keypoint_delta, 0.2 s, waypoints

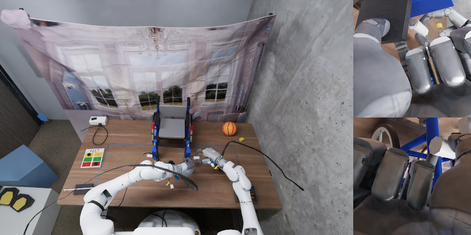R 174 1071 615, -53 84 15, 3 19 -98, 17, tips -52 -143 232, -49 -169 232, -25 -138 135, -4 -141 131, 14 -147 123. L 90 1059 569, 0 47 88, 100 -1 1, 5, tips -55 155 215, -56 170 217, -30 148 124, -9 149 120, 11 155 112. Camera 1244, 3 74 67, 100 -3 0

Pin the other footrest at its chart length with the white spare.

R498501502494500484494494518i500500500m500500500 L499503500495500500505500500t500499500i500500500
